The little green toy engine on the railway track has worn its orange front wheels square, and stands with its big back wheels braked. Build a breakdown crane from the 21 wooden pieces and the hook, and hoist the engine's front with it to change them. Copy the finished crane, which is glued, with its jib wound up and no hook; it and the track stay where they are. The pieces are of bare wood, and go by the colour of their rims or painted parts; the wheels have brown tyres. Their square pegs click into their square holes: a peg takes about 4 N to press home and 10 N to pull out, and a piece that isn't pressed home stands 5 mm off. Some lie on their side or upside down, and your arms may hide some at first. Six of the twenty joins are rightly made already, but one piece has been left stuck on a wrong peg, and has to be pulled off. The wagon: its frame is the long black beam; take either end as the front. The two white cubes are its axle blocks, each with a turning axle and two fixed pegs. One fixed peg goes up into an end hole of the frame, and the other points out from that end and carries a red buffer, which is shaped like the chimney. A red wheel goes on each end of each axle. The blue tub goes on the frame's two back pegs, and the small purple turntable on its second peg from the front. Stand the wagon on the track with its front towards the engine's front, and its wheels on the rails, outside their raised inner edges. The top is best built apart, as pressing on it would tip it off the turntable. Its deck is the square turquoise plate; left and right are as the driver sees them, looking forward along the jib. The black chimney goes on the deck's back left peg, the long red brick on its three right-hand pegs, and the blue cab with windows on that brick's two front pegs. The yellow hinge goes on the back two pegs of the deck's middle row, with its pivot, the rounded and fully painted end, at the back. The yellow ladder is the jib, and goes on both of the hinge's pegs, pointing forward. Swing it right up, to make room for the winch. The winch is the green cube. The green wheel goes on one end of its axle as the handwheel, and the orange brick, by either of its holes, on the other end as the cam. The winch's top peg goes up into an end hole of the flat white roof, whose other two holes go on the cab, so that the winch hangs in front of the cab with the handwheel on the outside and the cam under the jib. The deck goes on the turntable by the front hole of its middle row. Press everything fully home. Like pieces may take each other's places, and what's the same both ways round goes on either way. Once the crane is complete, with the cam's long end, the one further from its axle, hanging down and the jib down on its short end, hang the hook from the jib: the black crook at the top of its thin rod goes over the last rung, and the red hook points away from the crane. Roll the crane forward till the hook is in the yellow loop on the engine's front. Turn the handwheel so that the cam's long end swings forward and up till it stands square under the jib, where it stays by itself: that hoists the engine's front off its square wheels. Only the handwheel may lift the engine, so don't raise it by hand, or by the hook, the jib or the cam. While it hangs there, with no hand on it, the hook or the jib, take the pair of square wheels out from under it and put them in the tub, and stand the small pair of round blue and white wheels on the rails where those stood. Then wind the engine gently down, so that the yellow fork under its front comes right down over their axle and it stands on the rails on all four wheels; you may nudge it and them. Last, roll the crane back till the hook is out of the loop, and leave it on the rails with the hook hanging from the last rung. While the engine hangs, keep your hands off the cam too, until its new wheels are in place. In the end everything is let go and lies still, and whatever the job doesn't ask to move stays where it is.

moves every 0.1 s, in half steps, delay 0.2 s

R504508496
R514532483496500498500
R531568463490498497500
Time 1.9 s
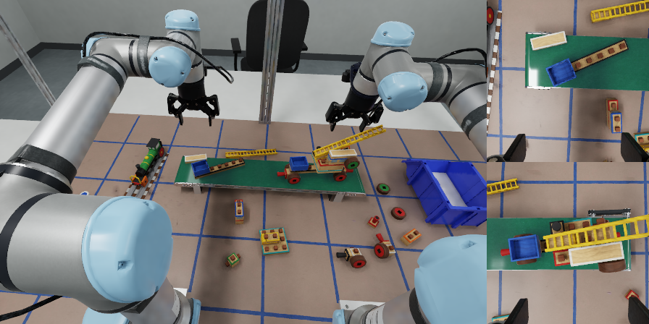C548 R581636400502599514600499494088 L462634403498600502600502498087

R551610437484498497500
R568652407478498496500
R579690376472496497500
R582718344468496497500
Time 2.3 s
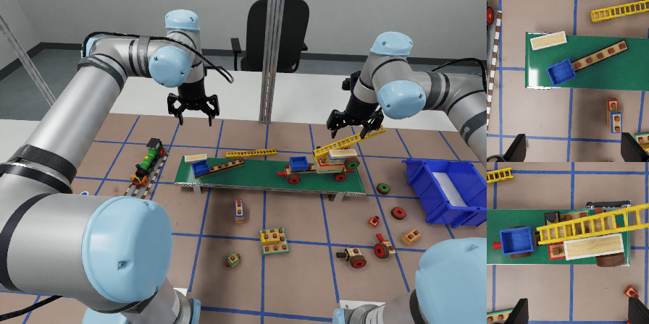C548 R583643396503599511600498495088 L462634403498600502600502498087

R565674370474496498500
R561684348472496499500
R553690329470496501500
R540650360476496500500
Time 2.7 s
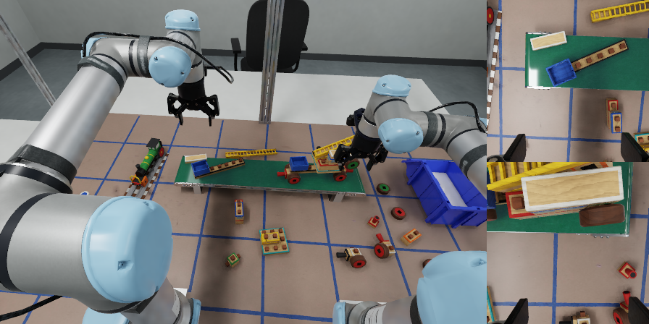C548 R592666381504600499600496497088 L462634403498600502600502498087

R536662338472496503500
R526664325472496505500
R519668312470496505500
R511660310472496507500
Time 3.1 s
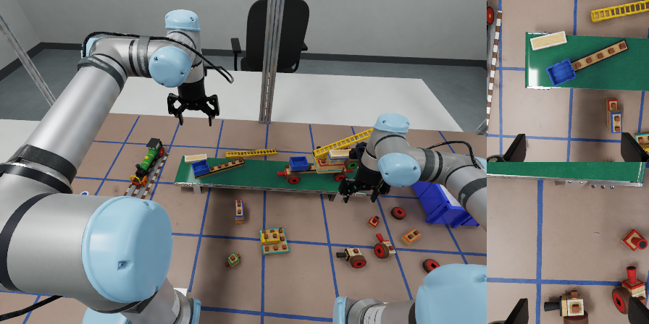C548 R598686362504599487600496499088 L462634403498600502600502498087

R505636329476496506500
R500602367482498506500
R498566412488498503500
R499538450492500503500
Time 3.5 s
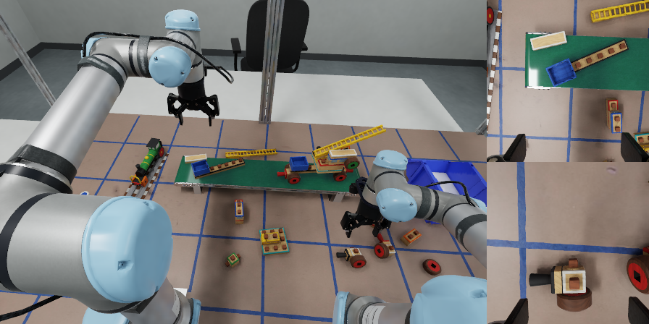C548 R599705341502597476600498502088 L462634403498600502600502498087

R500518474
R501508488
R502502496
hold
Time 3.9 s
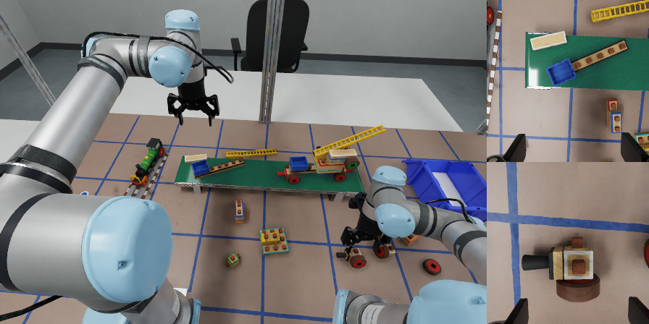C548 R599711332501596472600500502088 L462634403498600502600502498087

hold
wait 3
R500512498500498500484
R500524496502498500484
R500528496502496500484
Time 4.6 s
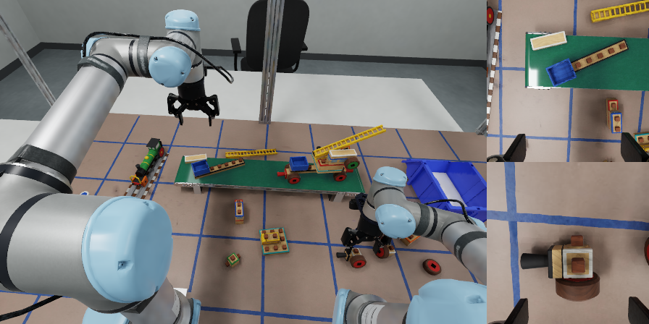C548 R599712332500596472600500502088 L462634403498600502600502498087

R501536492
R501540490500498500490
R501536490
R501538490
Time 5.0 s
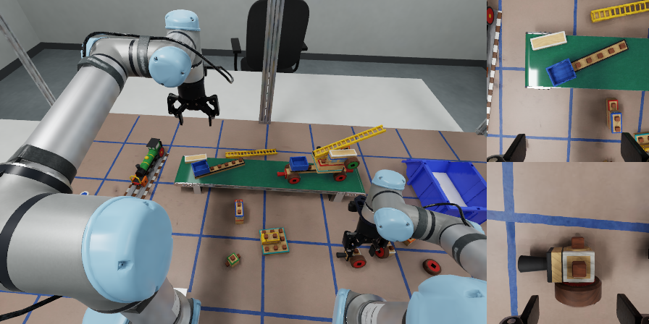C548 R599715331501596472600500503071 L462634403498600502600502498087

R499536490
R499536490
R499528492
R499524494
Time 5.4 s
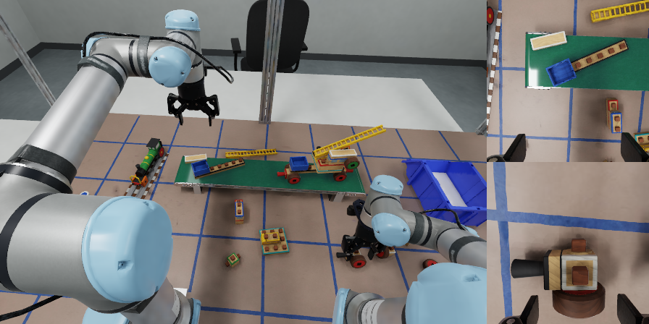C548 R599719330501596472600500503072 L462634403498600502600502498087

R499522494
R500518496
R500514496
R500510498500500500460
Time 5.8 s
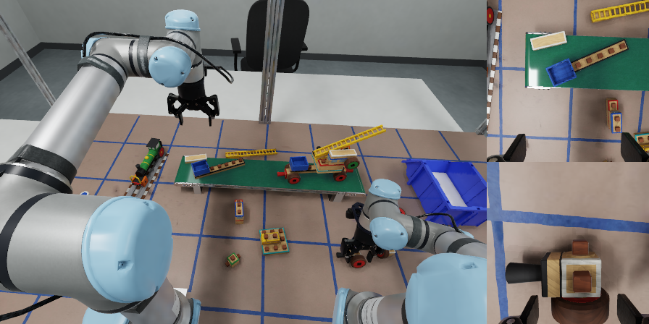C548 R599722329501596472600500503072 L462634403498600502600502498087

R500506498500500500460
R500504500500500500460
hold
R500502500500500500460
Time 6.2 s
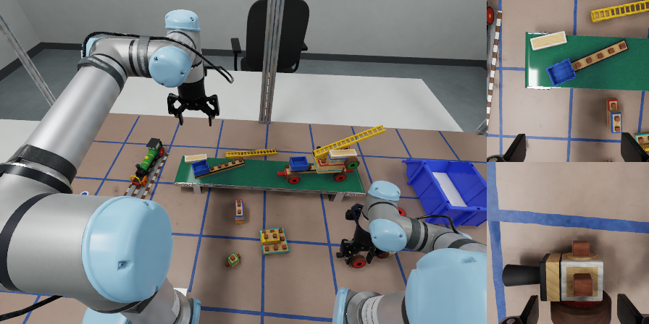C548 R599723329501596472600500503069 L462634403498600502600502498087

R500502500500500500460
R500502500500500500460
R500500500500500500460
hold
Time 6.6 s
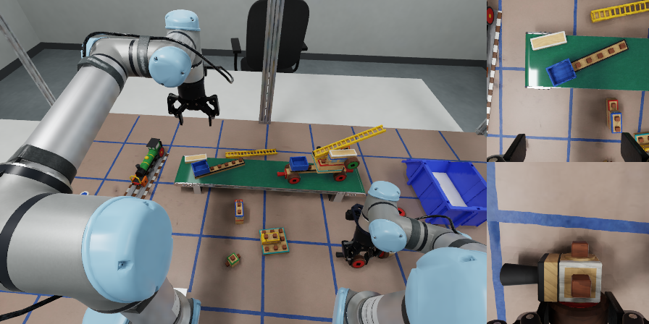C548 R599723329501596472600500503052 L462634403498600502600502498087

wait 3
R500496500
R500490500
R500478500
R500468500
R500470502
R500464500
R500460502
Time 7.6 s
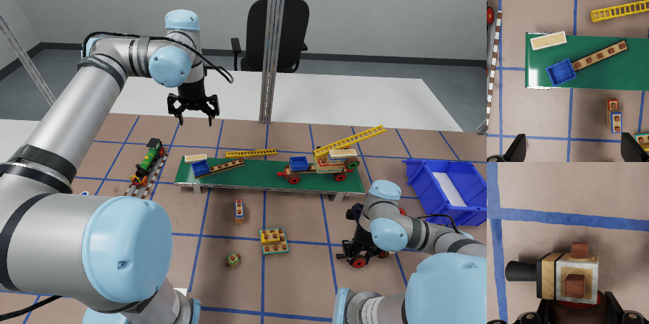C548 R599722329501596472600500503051 L462634403498600502600502498087

R500466502
R500474502
R500484502
R500490500
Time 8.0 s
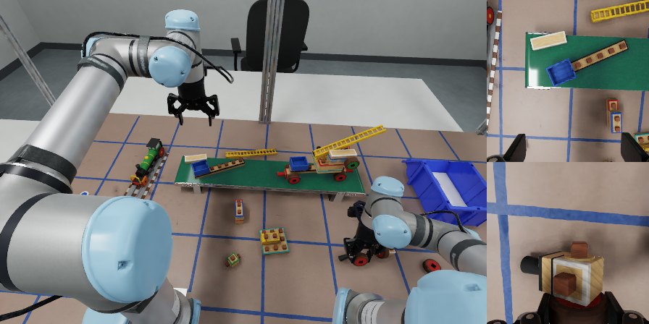C548 R599718329501596472600500503051 L462634403498600502600502498087

R500494500
hold
hold
hold
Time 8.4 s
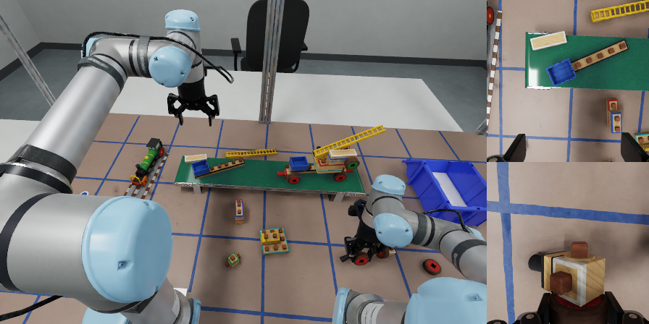C548 R599716329501596472600500503051 L462634403498600502600502498087

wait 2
L493522493492494499500
L475582472471480491500
L450662434438454482500
L431736384401424469500
L440704393411432474500
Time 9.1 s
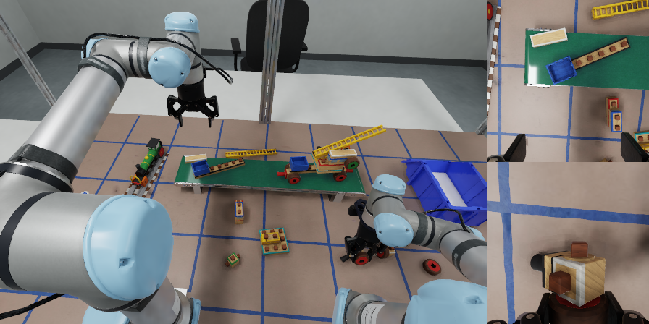C548 R599716329501596472600500503051 L461638402499600498600501501087

L442722347384408464500
L463658379411428472500
L473660340380402465500
L494636318352378457500
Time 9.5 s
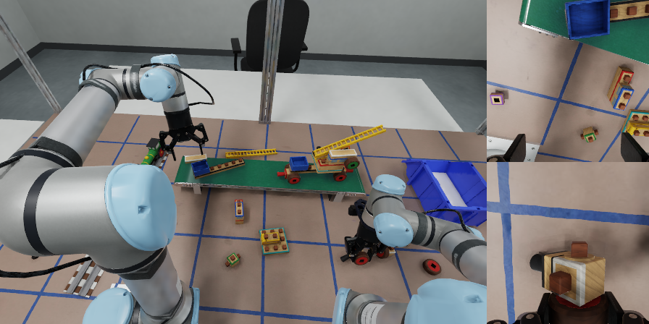C548 R599716329501596472600500503051 L454664389517591462595495531087

L513606310319354448500
L529558335298342442500
L536506384292344439500
L529470441304360439500
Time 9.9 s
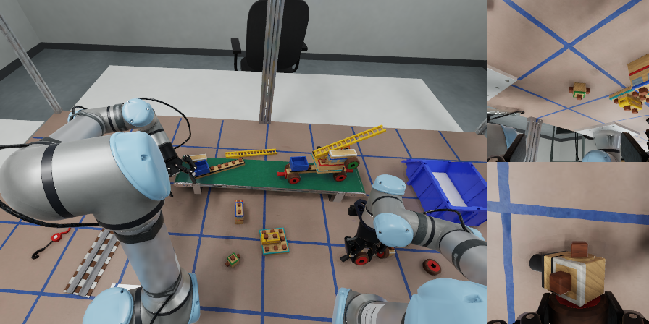C548 R599716329501596472600500503051 L452682368555554436570511570087

L517454486330386443500
L505456512371416453500
L497470516415448466500
L497482514450470478500
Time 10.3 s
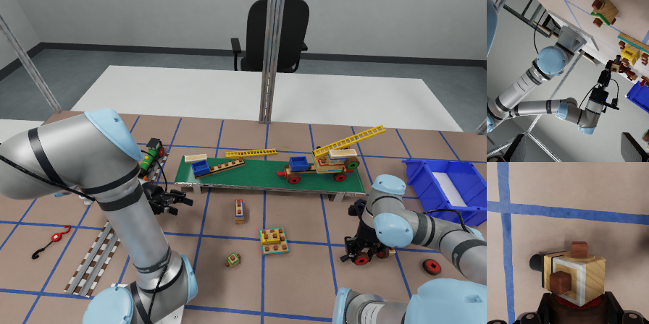C548 R599716329501596472600500503051 L456681357593491465533561572087

L497490508473484488500
L498496504488492495500
L498498502494496497500
hold
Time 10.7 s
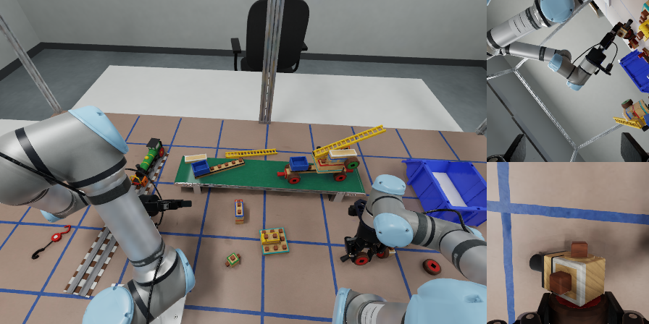C548 R599716329501596472600500503051 L455679358595473487529575559087

hold
R495500509504498500490
R476502528512490503490
R445502557525480508490
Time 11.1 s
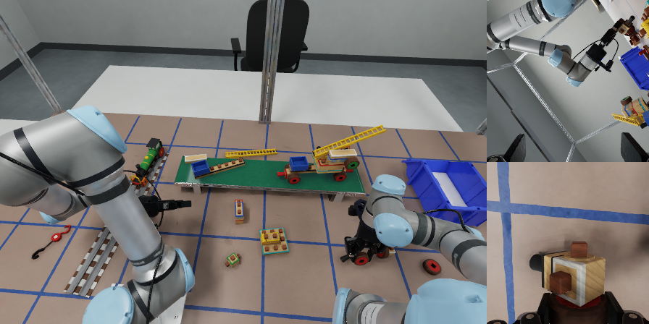C548 R599716329501596472600500503051 L455678359595472489529576557087

R405498587541466514490
R361490611554452523490
R319474625567440530490
R280454624575428535490
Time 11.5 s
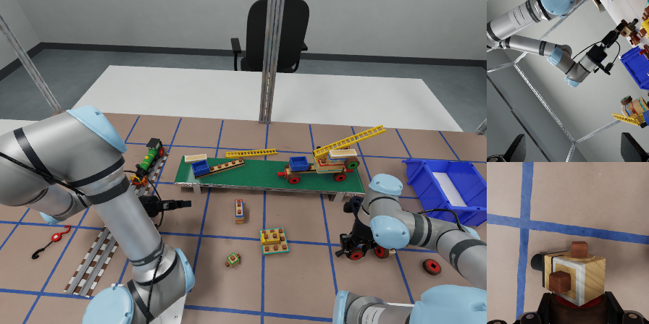C548 R594716335500598481599502510051 L455678359595472489529576557087

R318458593559442529490
R298442575561436533490
R286428552561434535490
R270414533564428536490
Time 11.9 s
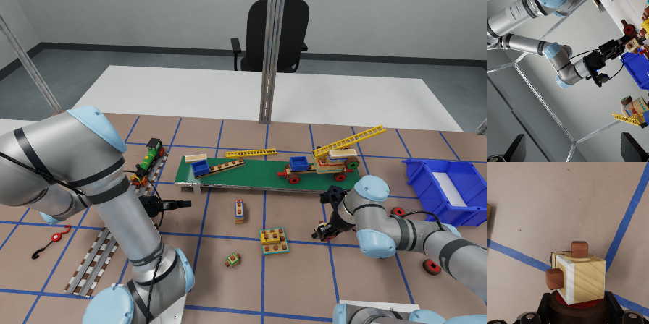C548 R572712349489599507593508536051 L455678359595472489530576558087

R270406511562428537490
R294410493555436533490
R340426482541450526490
R394450481528466518490
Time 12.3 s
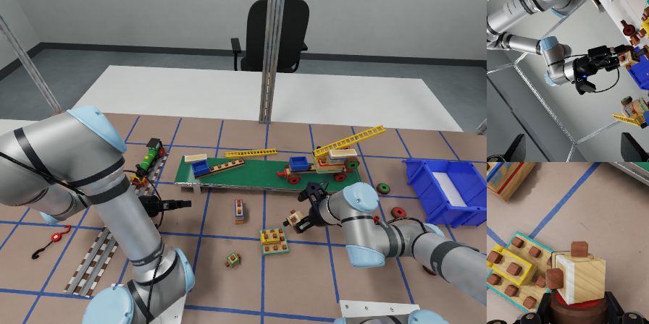C548 R547703355470592526578508562051 L455678359595472488530576558087

R436470486515480511490
R465486491509488505490
R481494494504494502490
R489498495
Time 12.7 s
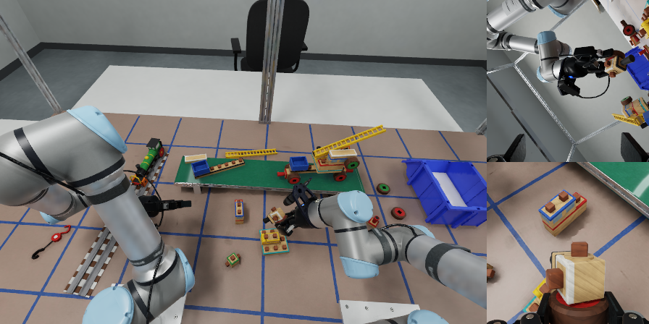C548 R532696353458584533567505574051 L455678359595472488529576558087

R494500497
R496500496
hold
hold
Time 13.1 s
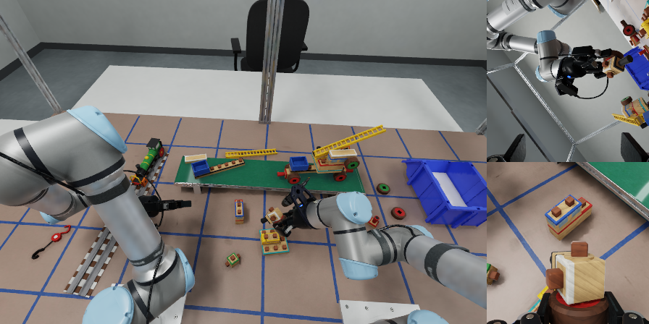C548 R530695353457584533565504576051 L455678359595472488529576558087

hold
R493494509502496502490
R465478531511486507490
R421452563521472514490
R372424596536454523490
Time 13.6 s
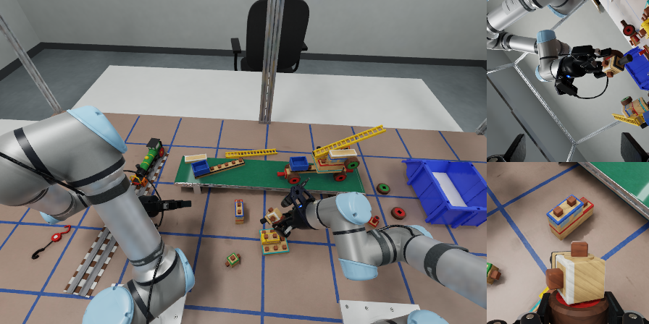C548 R530695353456584533565504576051 L455678359595472488529576558087

R324402620551438532490
R283392628566422538490
R322414600555436531490
R305418588563430532490
